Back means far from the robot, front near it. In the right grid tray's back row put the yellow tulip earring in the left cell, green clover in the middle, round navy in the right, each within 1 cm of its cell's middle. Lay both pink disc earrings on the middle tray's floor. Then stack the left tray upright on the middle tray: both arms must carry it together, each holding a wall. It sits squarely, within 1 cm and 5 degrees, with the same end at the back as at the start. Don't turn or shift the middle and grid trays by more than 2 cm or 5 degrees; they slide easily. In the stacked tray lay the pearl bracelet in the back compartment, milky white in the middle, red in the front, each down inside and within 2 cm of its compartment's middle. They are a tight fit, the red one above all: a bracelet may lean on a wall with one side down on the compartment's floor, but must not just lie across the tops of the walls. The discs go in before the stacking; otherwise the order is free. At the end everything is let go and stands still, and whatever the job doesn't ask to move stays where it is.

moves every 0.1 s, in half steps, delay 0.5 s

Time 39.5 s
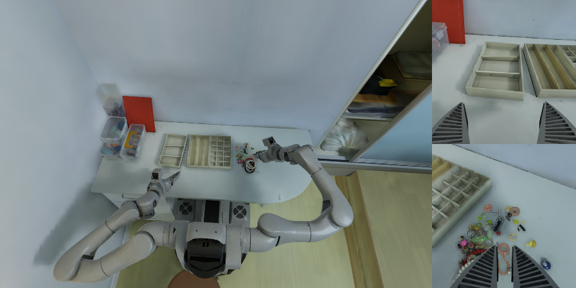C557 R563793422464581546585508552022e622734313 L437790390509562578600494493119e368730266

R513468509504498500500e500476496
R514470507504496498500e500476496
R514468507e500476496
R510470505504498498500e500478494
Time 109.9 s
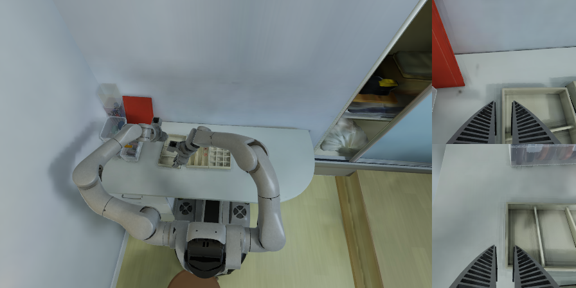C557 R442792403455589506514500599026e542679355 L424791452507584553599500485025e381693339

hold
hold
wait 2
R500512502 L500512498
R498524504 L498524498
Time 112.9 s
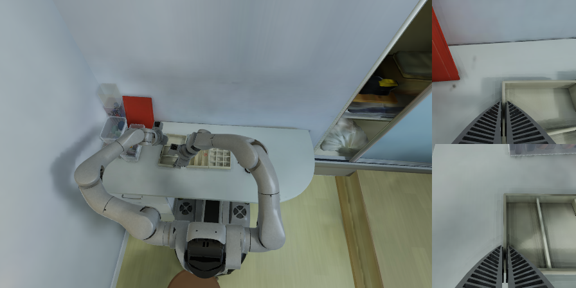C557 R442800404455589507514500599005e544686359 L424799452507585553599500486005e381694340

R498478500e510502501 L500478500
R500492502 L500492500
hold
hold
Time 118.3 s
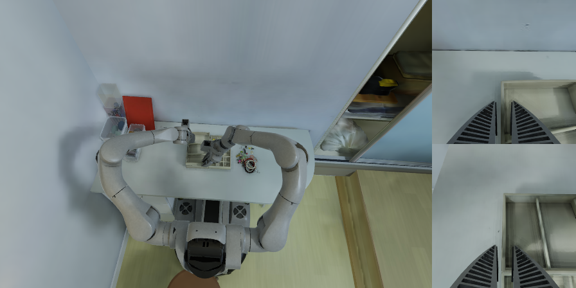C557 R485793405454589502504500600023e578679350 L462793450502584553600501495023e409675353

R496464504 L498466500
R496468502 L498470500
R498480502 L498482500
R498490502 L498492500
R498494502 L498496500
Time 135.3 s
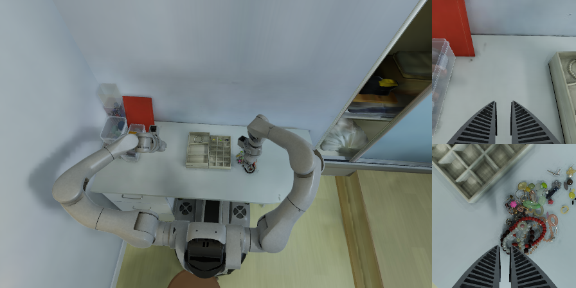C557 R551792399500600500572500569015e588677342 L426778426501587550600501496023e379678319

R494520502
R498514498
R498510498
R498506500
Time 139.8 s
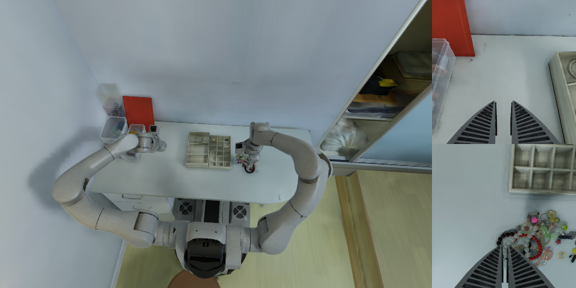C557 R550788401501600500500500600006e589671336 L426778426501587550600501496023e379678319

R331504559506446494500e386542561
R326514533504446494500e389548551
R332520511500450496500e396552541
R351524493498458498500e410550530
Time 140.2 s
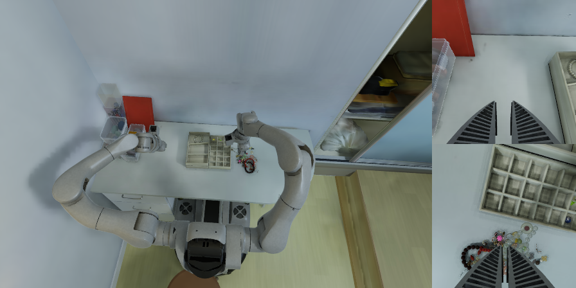C557 R535783419503600508478493597006e576672345 L426778426501587550600501496023e379678319

R385522485498466498500e433542518
R429516484498480498500e459526511
R469510490498492500500e482512503
R492504493
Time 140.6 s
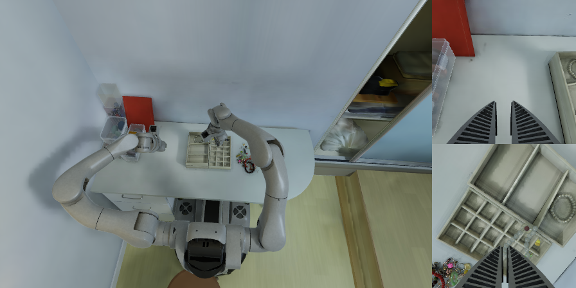C557 R502782431502599514444490582006e555679355 L426778426501587550600501496023e379678319

R496502494
R496502496
R496502496
R496502496
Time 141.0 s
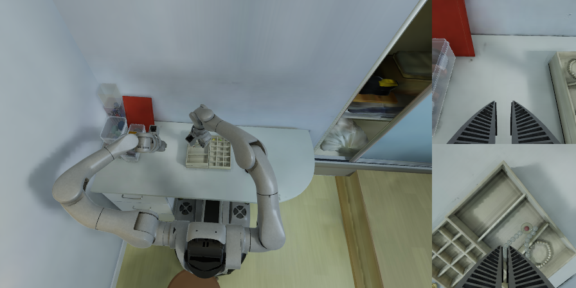C557 R483785430500599514429490570006e543686359 L426778426501587550600501496023e379678319

R498502498
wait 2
R498512498
R498520498
R500528498
R502530498
R504532500
R504530500
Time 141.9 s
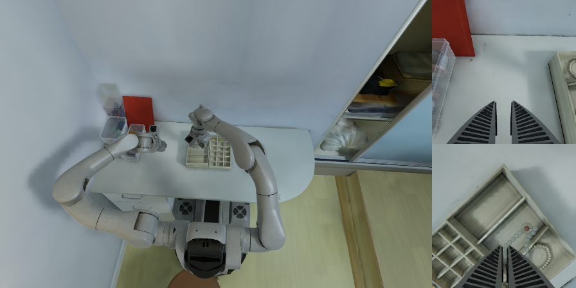C557 R482785430500599514429490570006e543686359 L426778426501587550600501496023e379678319

R504528502
R504518502
R504510502
R504506504502500498514
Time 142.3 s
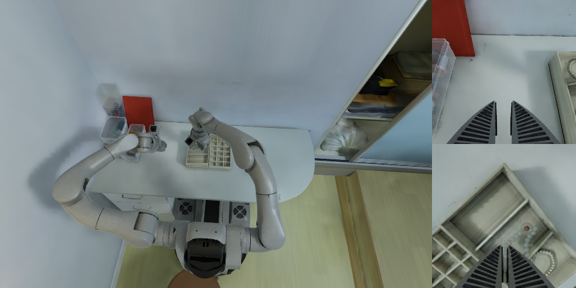C557 R482790429499599513429490570006e542687360 L426778426501587550600501496023e379678319

R504504504502500498510e506508506
R504502504502500498506e508508505
R504500500
R506500500
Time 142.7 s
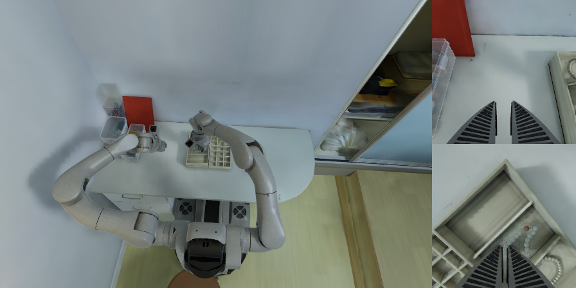C557 R482794429499599513429491570006e542689361 L426778426501587550600501496023e379678319

hold
R502486502
R502474502
R500466502
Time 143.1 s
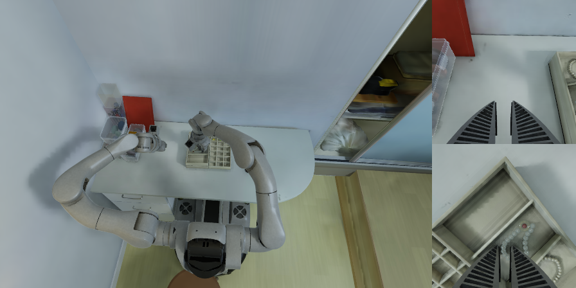C557 R482795429500599514429490570015e543690361 L426778426501587550600501496023e379678319

R498466502
R496468502
R496468500500516504500
R496466498500532506500
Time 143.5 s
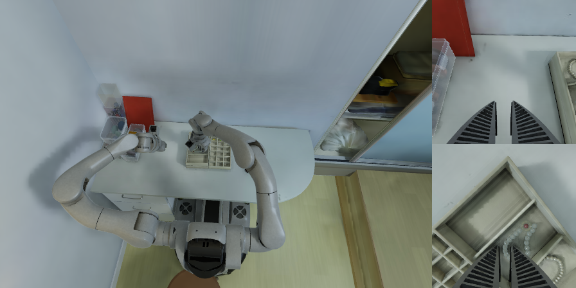C557 R482794429501599513429491570015e543690361 L426778426501587550600501496023e379678319

R500478500500524504500
R498492500500506502500
R496498498
R496498496
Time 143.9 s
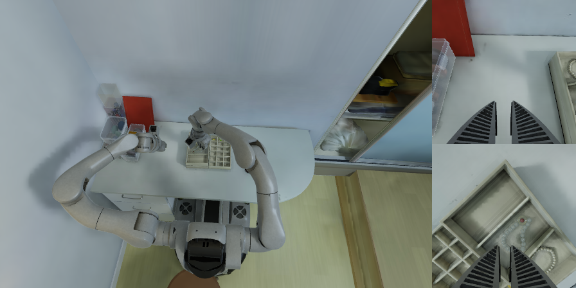C557 R483788429501599514430491571015e543688360 L426778426501587550600501496023e379678319

R496500496
R496498498
hold
hold
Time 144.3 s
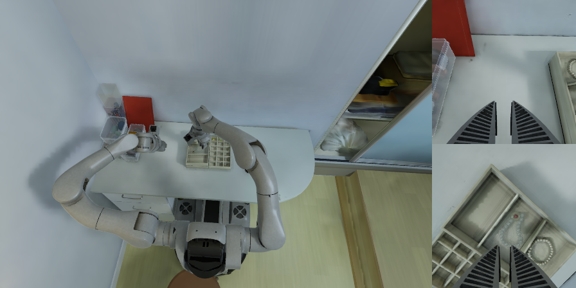C557 R483785430500599514440489579015e543686359 L426778426501587550600501496023e379678319

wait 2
R522498507500504498500e510498499
R588494523500510496500e544486497
R672494531498520494500e590472490
R732498521496528496500e627466478
R748508492492530499500e646470463
R734520457488528505500e647480449
R690530434487526509500e633492444
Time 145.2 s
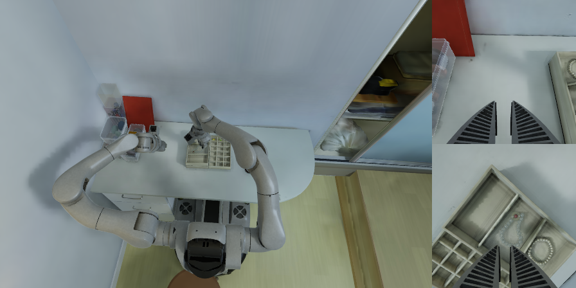C557 R486785430500599513441489580015e546685359 L426778426501587550600501496023e379678319

R636532429487520511500e605502447
R577524449491512509500e564504464
R531508478e527502484
R510502495
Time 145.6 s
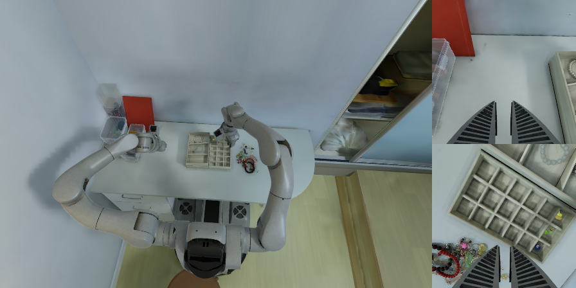C557 R530786431505600508456495590015e568680354 L426778426501587550600501496023e379678319

R506502500
R506502500
R506502500
R506502500
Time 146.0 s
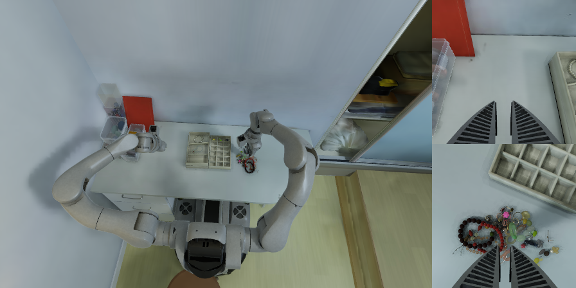C557 R554792419499600500468500595015e587680346 L426778426501587550600501496023e379678319

R504502498
hold
hold
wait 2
R502512500
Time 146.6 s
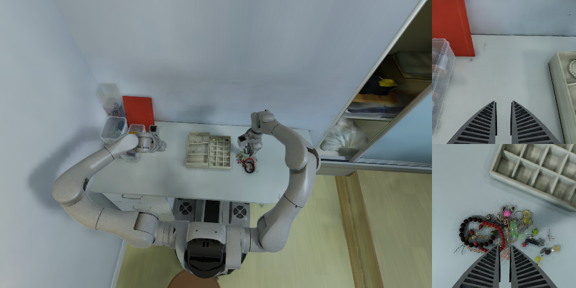C557 R554792419499600500468500595015e588680345 L426778426501587550600501496023e379678319

R502524500
R502532498
R502534496
R502524496
R500524496
R500528500
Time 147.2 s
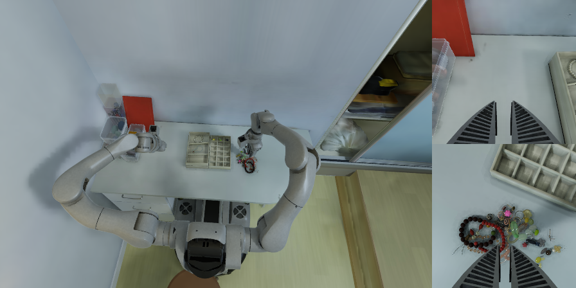C557 R554793419499600500468500595016e588680345 L426778426501587550600501496023e379678319

R502524498
R502516498
R500510500
R500506500
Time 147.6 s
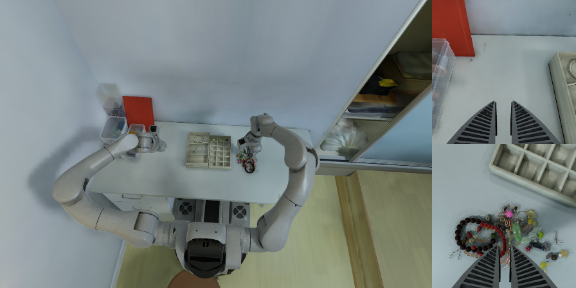C557 R555798419499600500468500595016e588682346 L426778426501587550600501496023e379678319

hold
R500502500500500500495
R500502500500500500495
R500502500500500500494
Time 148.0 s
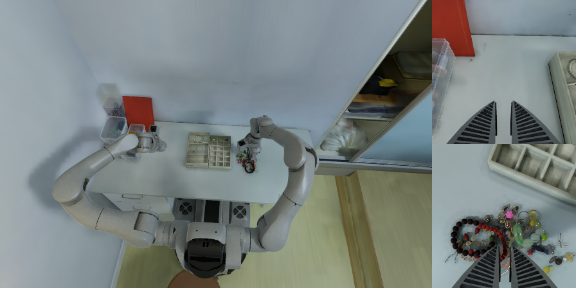C557 R555801419499600500468500595016e588683347 L426778426501587550600501496023e379678319

R500500500500500500495
R500500500500500500495
R500500500500500500495
R500500500500500500495
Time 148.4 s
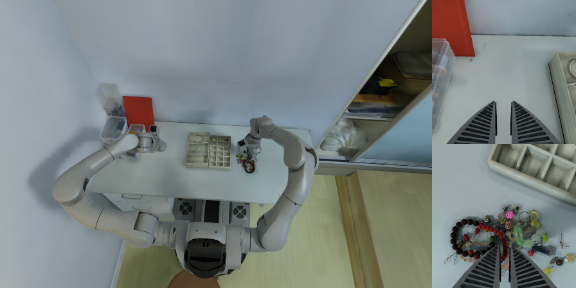C557 R555802419499600499468500595012e588683347 L426778426501587550600501496023e379678319

R500500500500500500495
R500488500500500500506
R500476500
R500468500
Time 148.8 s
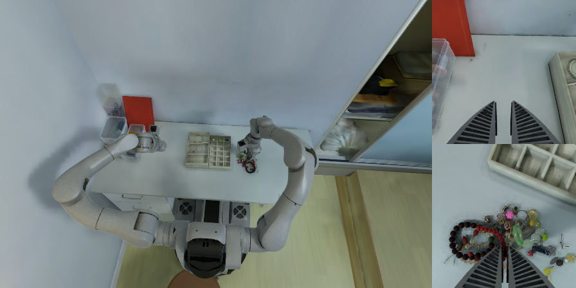C557 R555802419499600500468500595006e588683347 L426778426501587550600501496023e379678319

R496466500
R494466500
R492472501500484502500
R492478501500468502500
R492482501500462502500
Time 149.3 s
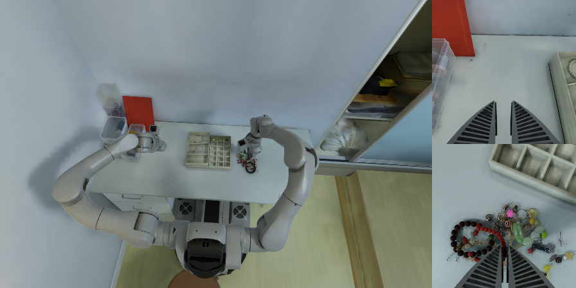C557 R555800419500600499468500595006e588682347 L426778426501587550600501496023e379678319

R492484499500462502500
R494488496500462502500
R494488496500462502500
R494486498498462502500
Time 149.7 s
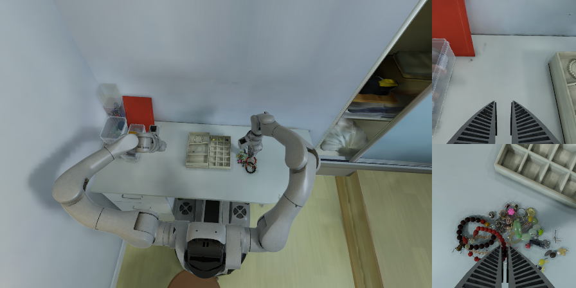C557 R556795419500600500461501592006e588681346 L426778426501587550600501496023e379678319

R494486498498462500500
R496488496498462500500e492500506
R496488496498462502500e490498507
R498488500500462500500
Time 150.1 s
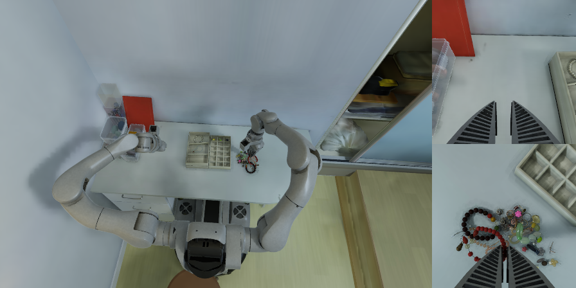C557 R555792419500600500438500578006e590682345 L426778426501587550600501496023e379678319

R496488498500462500500
R492492499500478502500
R494498498500494502500
hold
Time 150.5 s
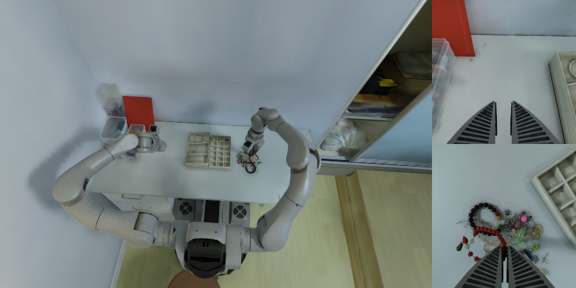C557 R555790419500600499419500559006e589683346 L426778426501587550600501496023e379678319

hold
hold
hold
hold
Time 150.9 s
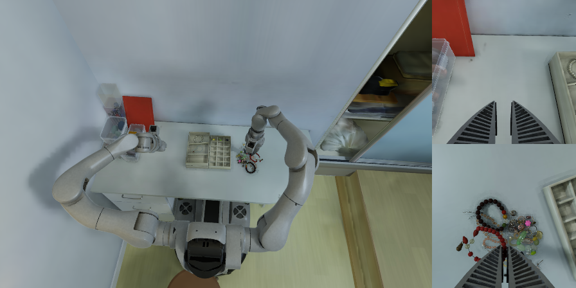C557 R555788419500600500410501543006e588684348 L426778426501587550600501496023e379678319

hold
R482496505502496498500e490498505
R441492518507486492500e467490516
R384488529517472483500e434480526
R329488527525460478500e404474532
R286490513531450478500e382474530
R259492491535446480500e369478522
R249496462535444486500e369484512
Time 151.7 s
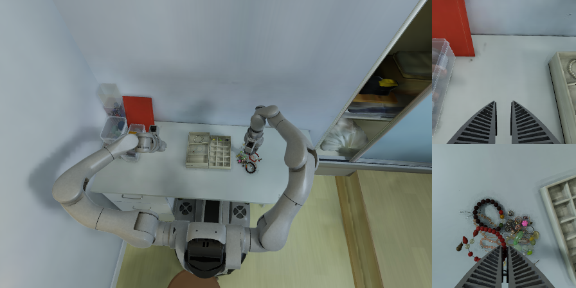C557 R552787420501600501408501540006e586684348 L426778426501587550600501496023e379678319

R268502437532448492500e382490501
R317506427524458496500e408496496
R386506445514474499500e444500496
R456506475504490500500e478500497
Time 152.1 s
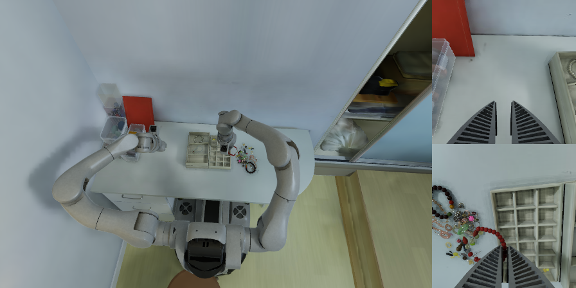C557 R514783425511597524401508512006e568679354 L426778426501587550600501496023e379678319

R494504494
hold
hold
hold
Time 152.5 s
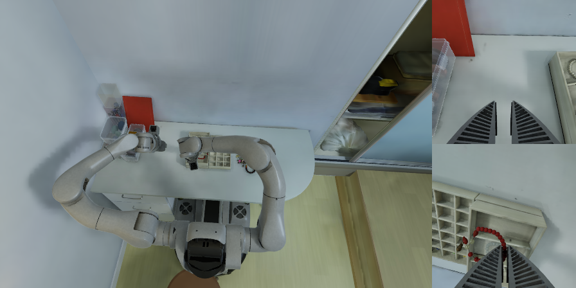C557 R472783414503589545403513482007e547677355 L426778426501587550600501496023e379678319

R502512500
R504522502
R502530500
R502532498
R502534498
R502534500
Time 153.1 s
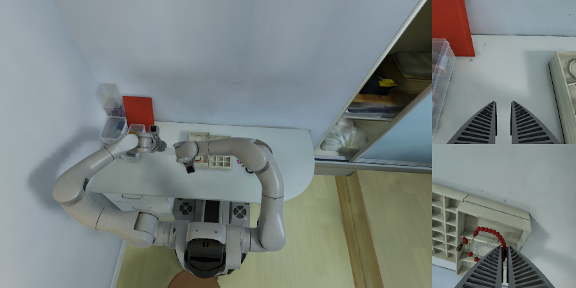C557 R468783412502589546403513479007e544678354 L426778426501587550600501496023e379678319

R500530498
R500520498
R500512500
R502506500500500500514
